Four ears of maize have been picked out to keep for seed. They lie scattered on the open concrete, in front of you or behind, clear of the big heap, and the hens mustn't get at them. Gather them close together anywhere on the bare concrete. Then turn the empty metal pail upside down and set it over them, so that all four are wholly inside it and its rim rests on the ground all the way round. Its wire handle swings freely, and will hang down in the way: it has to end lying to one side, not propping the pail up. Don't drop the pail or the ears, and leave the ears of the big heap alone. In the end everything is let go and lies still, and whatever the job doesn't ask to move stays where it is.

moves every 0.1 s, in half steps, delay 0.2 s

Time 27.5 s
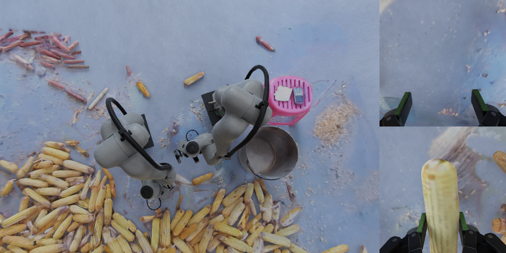C579 R455887229508600505541501409045e433724277 L505883286501600501459499591086e560726319

R559504514 L466490580
R549506511 L470492566
R551506512 L471492569499494502500
R554508511 L468492572499494502500
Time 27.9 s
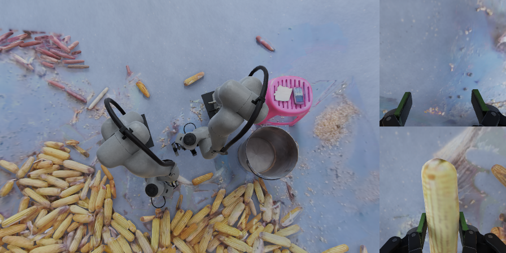C579 R462887232508600505541502409045e436725278 L501883297501600501458499591086e557725323

R560508513 L465492582499494502500
R550508509 L470492566
R552508510 L471490569
R554508511 L468490572
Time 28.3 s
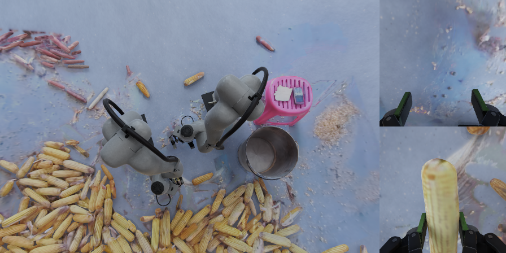C579 R469887235508600506540502409045e438725280 L497883308501600502457499590086e553724327

R560508513 L467492583
R550506509 L472492567497496501500
R552508510 L469492570497494501500
R554508511 L468492572498494503500
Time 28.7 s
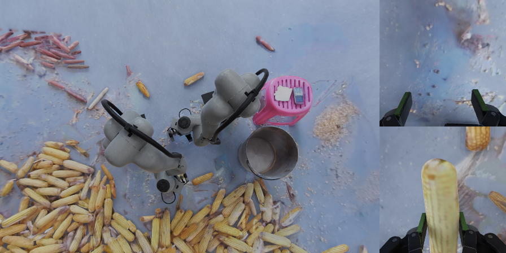C579 R478887239508599506540502408045e442726281 L494883321502600501457500590086e550723332

R559508514 L466494584498494503500
R549508511 L471494569
R551508512 L470494573
R553508513 L471492576
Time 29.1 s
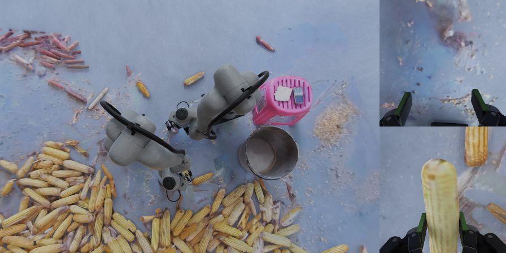C579 R484888241508600505539502408045e444727282 L491883331502600501455500589086e548722336

R559508514 L469494586
R549508511 L473494572
R551508512 L474494575501496503500
R553508513 L473494580
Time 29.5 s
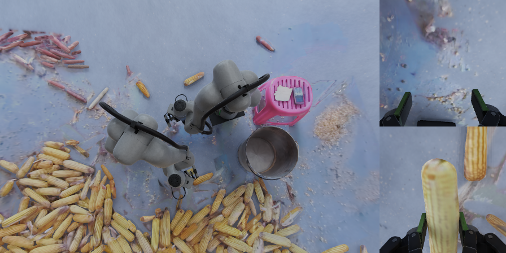C579 R492888244508600505539501408045e447728284 L489883343502600501455500589086e545722339

R559508514 L473494588
R548508510 L475494576
R549510511 L478496580501496503500
R549510511 L479496585
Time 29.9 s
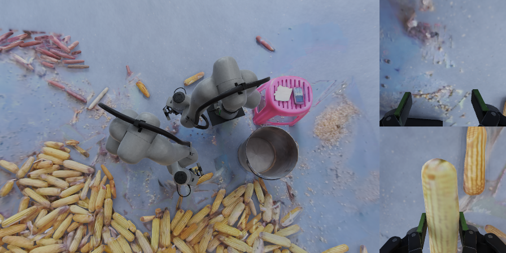C579 R500888248509600504539501408045e450729286 L487882355501600501454500589086e543722343

R557508513 L478498594
R548508510 L480498576
R548516510 L483500579501496503500
R548524510 L488502582
